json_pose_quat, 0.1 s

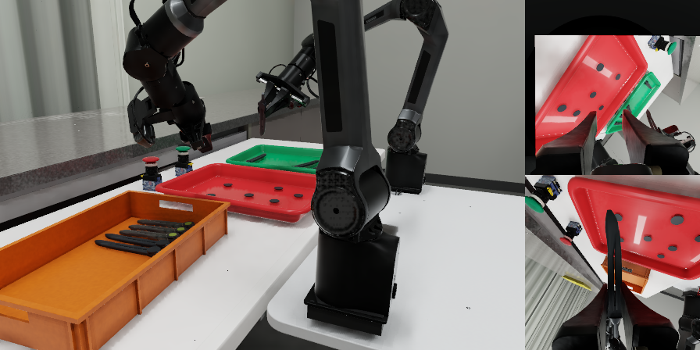R 304 -157 180, 34 70 -63, -91 9 -39, 12. L 329 81 149, 7 -69 -72, 56 -57 60, 31. Camera -89 745 293, 39 -88 -27, -91 -41 0
{"right": {"position": [0.304, -0.157, 0.180], "rotation": [0.413, -0.663, 0.612, 0.125], "gripper": 0.012}, "left": {"position": [0.329, 0.081, 0.149], "rotation": [0.364, 0.884, 0.285, -0.076], "gripper": 0.031}}

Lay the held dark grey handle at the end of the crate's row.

{"right": {"position": [0.297, -0.112, 0.222], "rotation": [0.523, -0.636, 0.544, 0.161], "gripper": 0.005}, "left": {"position": [0.315, 0.028, 0.181], "rotation": [0.447, 0.821, 0.308, -0.176], "gripper": 0.032}}
